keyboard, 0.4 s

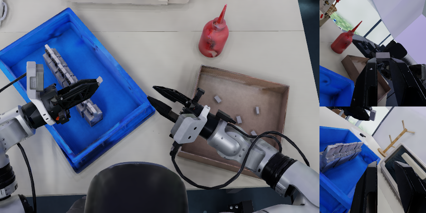R 36 702 281, -86 -7 50, 42 -65 63, 20. L -80 678 288, 87 -13 47, 24 -72 -65, 15. Camera 861, 6 94 34, 100 -6 0

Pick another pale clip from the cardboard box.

R> d28 f11 s6 i3 q1 l16 L> a27 f6 s3 i7 e1 j11 x15
